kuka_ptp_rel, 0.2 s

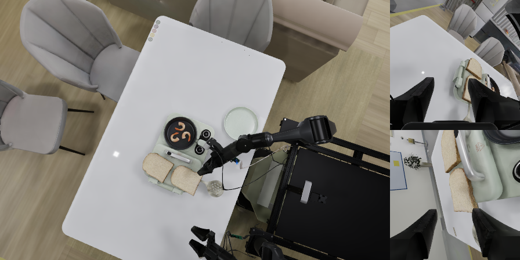R joints 34 107 -78 70 22 3, 409 61 182, 46 72 -52, -22 -48 -85, 55. L joints 17 65 -38 -69 18 41, 345 319 234, 88 -5 -47, 23 -83 50, 56. Camera 465 22 1137, 5 -11 -99, -92 -39 0

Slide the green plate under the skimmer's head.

R: PTP_REL {A1 -4.43, A2 -1.74, A3 1.64, A4 -2.94, A5 6.70, A6 -7.00}
R: GRIP(56.1)
L: GRIP(56.0)
